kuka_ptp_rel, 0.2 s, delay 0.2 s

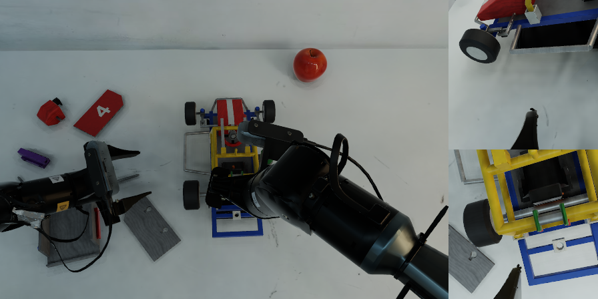R joints 44 103 -90 -10 62 58, 329 -24 168, 33 11 -94, -17 -97 -17, 97. L joints 9 109 -55 91 -52 -20, 416 178 90, 49 -71 -50, -86 -30 -42, 69. Camera 97 23 684, 53 0 -85, -1 -100 0

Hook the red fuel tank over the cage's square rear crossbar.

R: PTP_REL {A1 -3.11, A2 -1.51, A3 -0.50, A4 4.89, A5 0.93, A6 1.48}
R: GRIP(89.6)
L: PTP_REL {A1 -0.56, A2 0.44, A3 -1.81, A4 -2.17, A5 6.41, A6 -4.30}
L: GRIP(69.7)
